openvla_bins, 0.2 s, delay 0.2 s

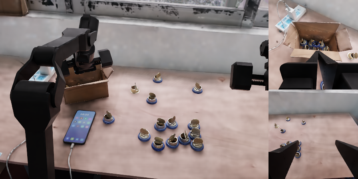R 323 -17 605, 14 7 99, 98 10 -15, 85. L -183 -69 872, -22 26 94, 93 -24 28, 0. Camera 623, 0 -81 -59

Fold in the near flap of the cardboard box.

128 128 128 128 128 128 253 130 146 131 139 130 135 0
